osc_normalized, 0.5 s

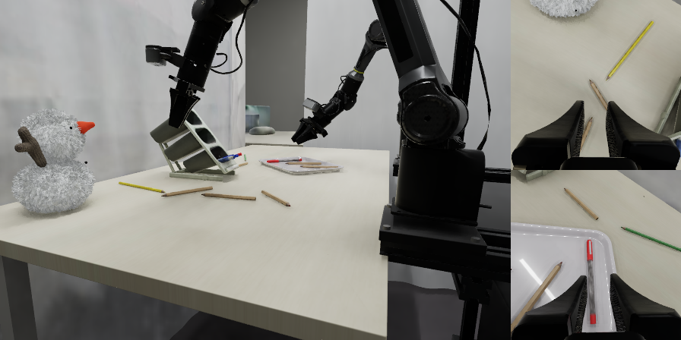R 368 -339 86, 66 44 -61, 68 -70 23, 23. L 462 225 165, 34 13 -93, 47 -88 4, 24. Camera 43 771 181, 40 -90 -18, -91 -40 0

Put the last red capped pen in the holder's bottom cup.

[0.022, -0.034, -0.073, 0.011, 0.015, 0.051, 0.57, 0.000, 0.000, -0.003, 0.000, 0.000, 0.000, 0.52]
